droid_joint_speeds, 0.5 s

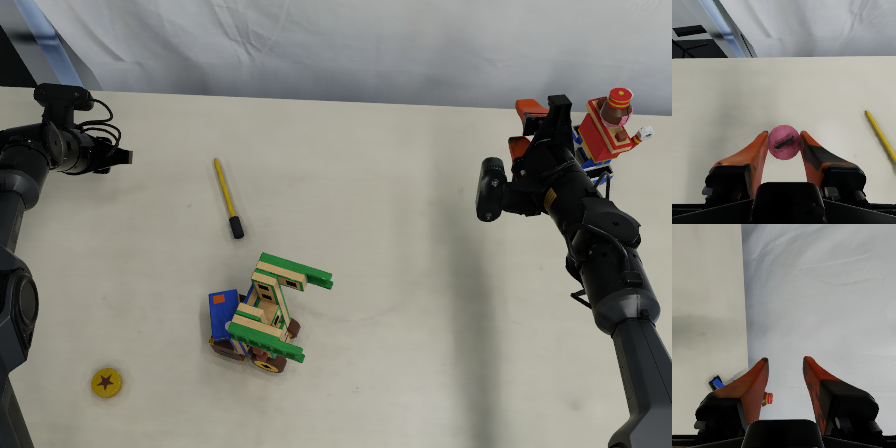R joints -8 94 -65 -84 -13 -6, 487 -255 297, 91 20 -35, 36 1 93, 47. L joints 6 129 -100 -6 37 14, 552 374 93, 51 4 -86, -1 -100 -5, 41. Camera -17 -42 989, 46 2 -89, 4 -100 0

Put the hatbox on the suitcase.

[0.00, 0.00, 0.00, 0.00, 0.00, 0.00, 0.54, -0.12, -0.35, 0.23, -0.23, 0.17, 0.58, 1.00]
